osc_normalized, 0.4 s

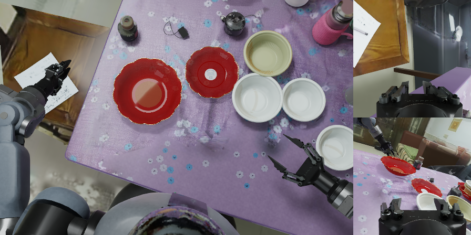R 318 -193 130, 40 85 -34, 89 -27 37, 68. L 392 470 -17, 76 -7 -64, 64 -6 77, 29. Camera 119 24 1186, 18 6 -98, 31 -95 0

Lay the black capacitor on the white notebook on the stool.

[0.000, 0.000, 0.000, 0.000, 0.000, 0.000, -0.30, 0.111, -0.325, 0.330, 0.473, -0.113, -0.398, 0.42]
